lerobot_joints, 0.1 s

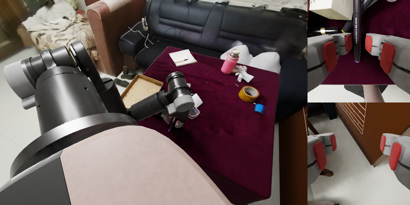R joints -108 91 -112 111 -28 -49 -154, 538 -418 40, 75 -1 -66, -1 -100 1, 106. L joints -94 -105 121 -113 21 116 -51, 370 371 21, 16 8 -98, 46 -89 1, 36. Torso joints 118. Base. Head 58 52. Camera 42 66 776, 33 52 -79, 85 -53 0
{"right_j1.pos": -108.4, "right_j2.pos": 91.0, "right_j3.pos": -111.6, "right_j4.pos": 110.8, "right_j5.pos": -28.1, "right_j6.pos": -49.1, "right_j7.pos": -154.3, "right_grip.pos": 100, "left_j1.pos": -93.9, "left_j2.pos": -104.6, "left_j3.pos": 121.1, "left_j4.pos": -112.8, "left_j5.pos": 21.4, "left_j6.pos": 116.1, "left_j7.pos": -50.6, "left_grip.pos": 34, "t1.pos": 118.1, "forward.pos": 0.0, "left.pos": 0.0, "turn_left.pos": 0.0, "pan.pos": 58.0, "tilt.pos": 51.9}

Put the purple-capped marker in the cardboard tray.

{"right_j1.pos": -108.4, "right_j2.pos": 91.0, "right_j3.pos": -111.6, "right_j4.pos": 110.8, "right_j5.pos": -28.1, "right_j6.pos": -49.1, "right_j7.pos": -154.3, "right_grip.pos": 100, "left_j1.pos": -93.8, "left_j2.pos": -104.6, "left_j3.pos": 121.1, "left_j4.pos": -112.8, "left_j5.pos": 21.4, "left_j6.pos": 116.1, "left_j7.pos": -50.6, "left_grip.pos": 33, "t1.pos": 118.1, "forward.pos": -0.2, "left.pos": -0.2, "turn_left.pos": 0.0, "pan.pos": 57.9, "tilt.pos": 51.9}
